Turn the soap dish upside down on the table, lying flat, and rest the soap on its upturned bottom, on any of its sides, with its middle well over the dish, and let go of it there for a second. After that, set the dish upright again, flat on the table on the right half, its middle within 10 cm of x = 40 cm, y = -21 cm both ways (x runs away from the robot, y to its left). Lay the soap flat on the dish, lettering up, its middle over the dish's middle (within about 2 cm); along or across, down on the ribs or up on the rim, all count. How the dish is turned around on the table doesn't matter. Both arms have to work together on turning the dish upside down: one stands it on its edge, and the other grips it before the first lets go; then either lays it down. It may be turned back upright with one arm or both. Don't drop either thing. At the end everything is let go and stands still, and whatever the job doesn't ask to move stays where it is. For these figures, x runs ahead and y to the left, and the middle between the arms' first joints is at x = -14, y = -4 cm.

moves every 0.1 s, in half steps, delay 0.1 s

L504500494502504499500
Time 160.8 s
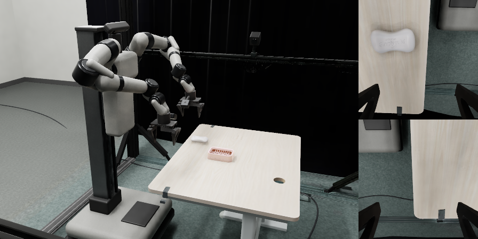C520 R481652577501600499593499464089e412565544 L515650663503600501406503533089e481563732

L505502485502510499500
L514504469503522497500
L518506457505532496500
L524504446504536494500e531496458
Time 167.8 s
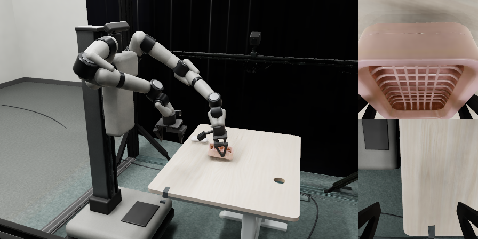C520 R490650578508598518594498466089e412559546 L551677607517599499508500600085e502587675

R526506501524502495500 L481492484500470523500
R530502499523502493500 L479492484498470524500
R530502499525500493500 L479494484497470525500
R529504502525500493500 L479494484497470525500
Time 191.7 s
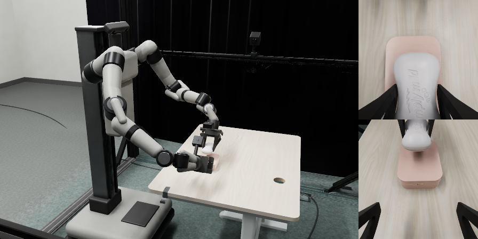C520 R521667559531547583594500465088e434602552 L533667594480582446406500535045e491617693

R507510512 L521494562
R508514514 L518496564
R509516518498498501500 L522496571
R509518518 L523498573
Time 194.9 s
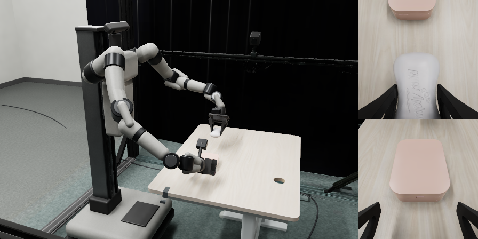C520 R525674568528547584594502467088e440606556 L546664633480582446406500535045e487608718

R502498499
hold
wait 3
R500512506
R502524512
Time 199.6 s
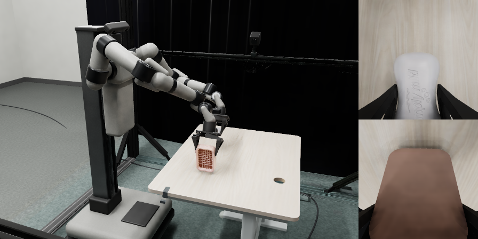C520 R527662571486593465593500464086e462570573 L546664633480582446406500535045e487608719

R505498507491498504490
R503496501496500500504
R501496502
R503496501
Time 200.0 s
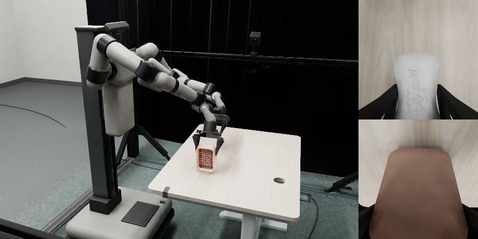C520 R527662572485591461593500464086e464570576 L546664633480582446406500535045e487608719

R503496503500498500490
hold
R500498500500500500504
hold
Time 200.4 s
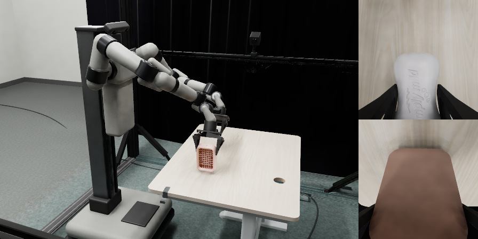C520 R527662572485591460593500464086e464570576 L546664633480582446406500535045e487608719

hold
R500502500498498501490
R500504500
R498508501498500501504
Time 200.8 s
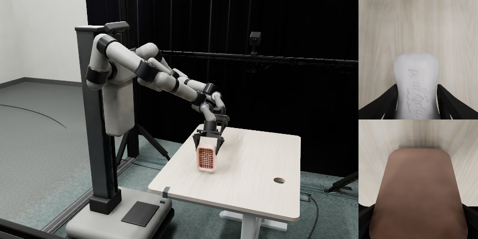C520 R527662571485590460594500465086e464570576 L546664633480582446406500535045e487608719

R499510503
R500506500498498501514
R499504498
R497504499
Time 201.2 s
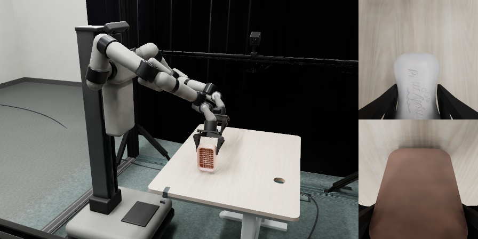C520 R528662571486590459594499466088e465570577 L546664633480582446406500535045e487608719

R498504501
R498504501
hold
R500504500506500498500
R500502500509500496500
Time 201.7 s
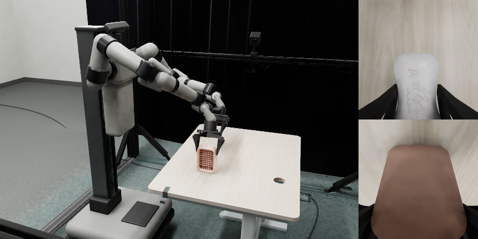C520 R528662572486590459594499466088e464570576 L546664633480582446406500535045e487608719

R500502500523500493500
R498502501533502490500
R495502493534504487500
R493506492536504487500
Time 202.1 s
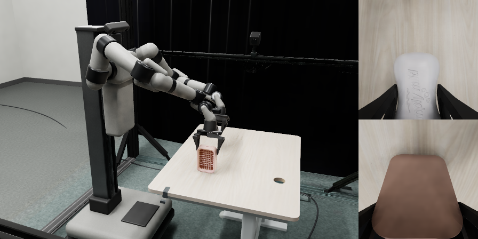C520 R529662573492596474594499467088e460570570 L546664633480582446406500535045e487608719

R496506495538502488500
R495504493536502488500
R493504494536504487500
R495504498537504486500
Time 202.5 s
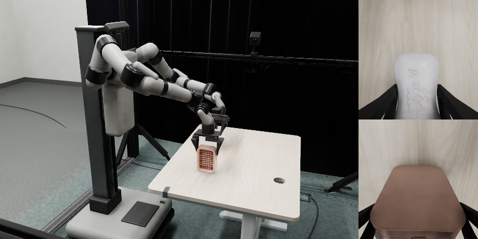C520 R528662573501600500594499467088e451572560 L546664633480582446406500535045e487608719

R497504497538502488500
R496504495538502488500
R497502497537504486500
R496502495536504487500
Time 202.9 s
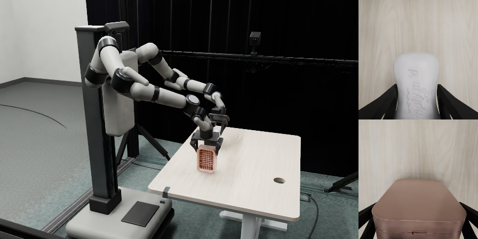C520 R528662574510596526594499467088e443575553 L546664633480582446406500535045e487608719

R497502497536504488500
R499502496538504488500
R496502495538502488500
R492504497536502488500
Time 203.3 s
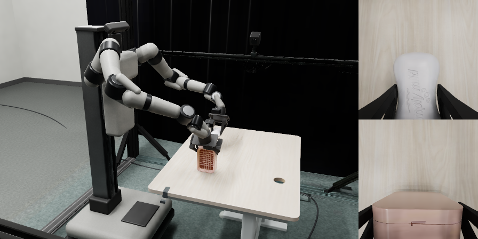C520 R529662574519584550594498466088e438581550 L546664633480582446406500535045e487608719

R493504498536502488500
R496502500539502490500
R495502498539502490500
R496502500538502488500
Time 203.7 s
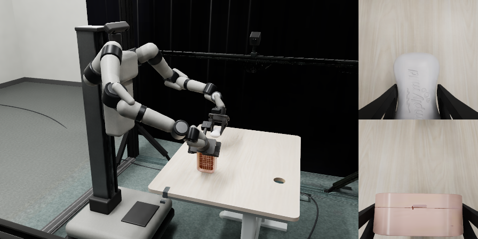C520 R528662573526567569594499465088e435589549 L546664633480582446406500535045e487608719

R498500507538500488500
R500500506538500488500
R500498506536502488500
R500500506531502491500
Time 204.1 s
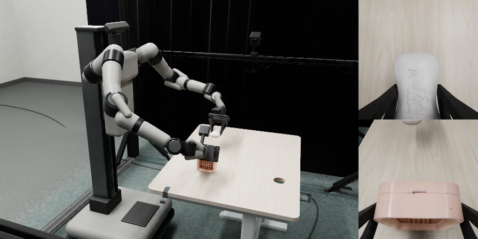C520 R528662573531545584594499465088e435598551 L546664633480582446406500535045e487608719

R500500506521500492500
R503496503515500494500
R503492503509500496500
R504494500
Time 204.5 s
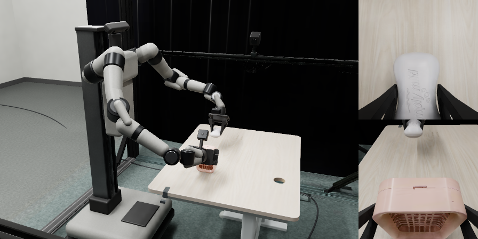C520 R528662573533533589594501465088e436604554 L546664633480582446406500535045e487608719

R502494499
R502494499
R502494499
R501496497
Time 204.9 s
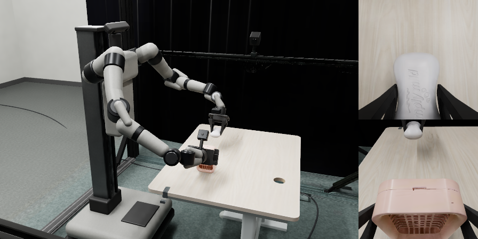C520 R528662574533532589594501465088e437605554 L546664633480582446406500535045e487608719

R501496497
hold
hold
hold
R500500500500500500491
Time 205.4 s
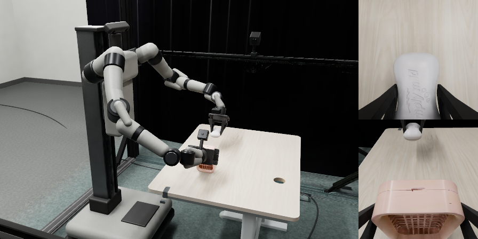C520 R528662574533531589594500465088e437605554 L546664633480582446406500535045e487608719

R500500500500500500491
R500500500500500500494
R500500500500500500494
R500500500500500500494
R501496502494500502504
R501492502489500504500
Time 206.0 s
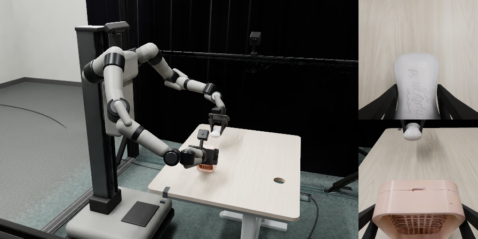C520 R528662574533531589594500465085e436604554 L546664633480582446406500535045e487608719

R503490503476502509500
R506482498466502511500
R507484495459500511500
R508490493457502512500
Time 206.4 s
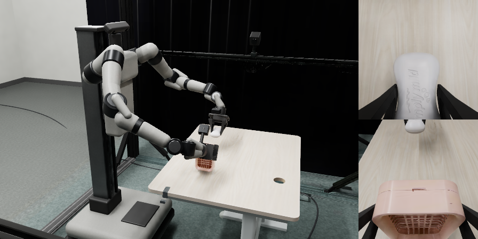C520 R528660576529550582594501465085e434595550 L546664633480582446406500535045e487608719

R507498497457502512500
R507500497457500512500
R509502496457500512500
R509502496457500510500
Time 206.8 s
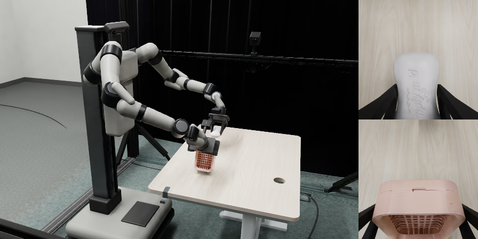C520 R528661577524571566594502465085e435586549 L546664633480582446406500535045e487608719

R510504498459500509500
R510504505459500511500
R510508505459500511500
R512508504459498509500
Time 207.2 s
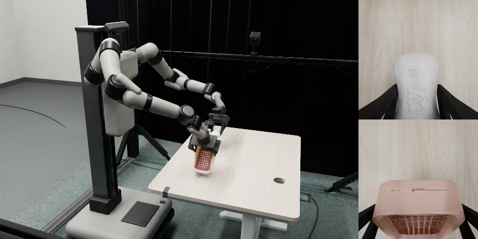C520 R527664576515589544593502464085e439580551 L546664633480582446406500535045e487608719

R512512504459498509500
R514514503459498509500
R514516503459498509500
R510518498459498509500
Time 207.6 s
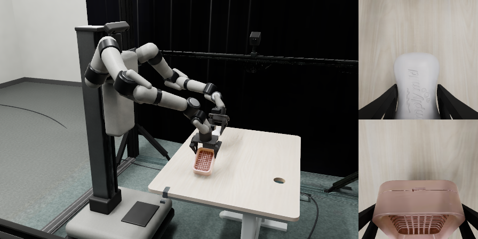C520 R528669577506598518593501464085e447577556 L546664633480582446406500535045e487608719

R511522500459498511500
R509526501460498513500
R510524503465498509500
R508518503471498507500
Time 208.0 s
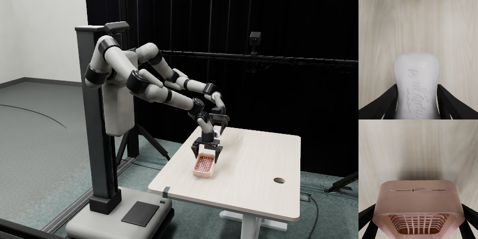C520 R528675577497600491593500464085e457579566 L546664633480582446406500535045e487608719

R508514499475498507500
R506508498484498504500
R506506500487498501500e510512515
R502508495485500501500
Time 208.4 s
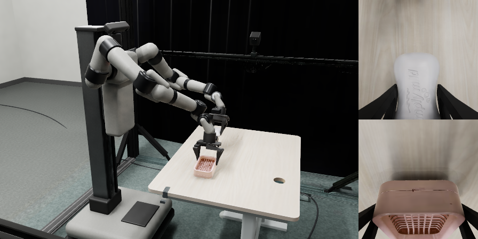C520 R530677577493597477594499465085e463581573 L546664633480582446406500535045e487608719

R499514498489500504500
R500512500489498504500
R502506495490498502500
R501504497490500502500
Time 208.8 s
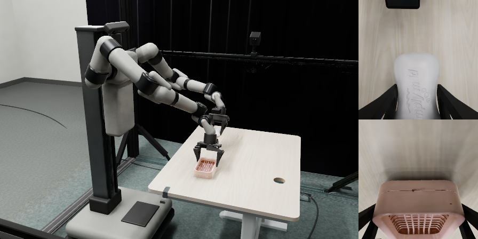C520 R530679577490595471594499465085e465583577 L546664633480582446406500535045e487608719

R502506495488500502500
R501506497490498502500
R501502497494498500500
R502498495
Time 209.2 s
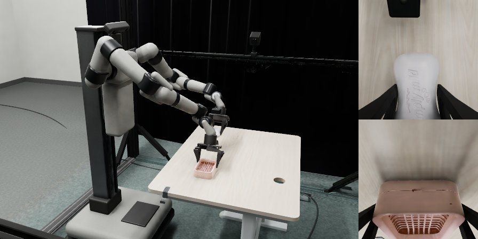C520 R529681578489594467594499465085e466584580 L546664633480582446406500535045e487608719

R503498490495500498514
R502498493495500498505
R502498495
hold
